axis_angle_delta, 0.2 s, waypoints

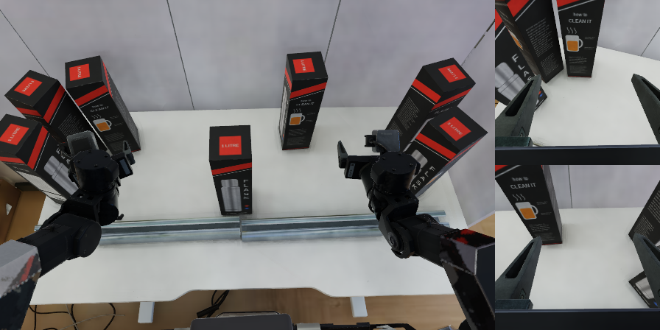R 414 -271 259, 94 -2 -33, -2 -100 1, 96. L 411 301 272, 88 30 -37, 32 -95 0, 97. Camera 21 -11 891, 49 0 -87, -3 -100 -1

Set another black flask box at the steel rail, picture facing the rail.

right position: 2.1 2.1 0.0; rotation: -0.02 -0.65 0.76 1.3; gripper: 9.7
left position: 0.2 1.5 -0.1; rotation: 0.00 0.00 1.00 8.9; gripper: 9.7
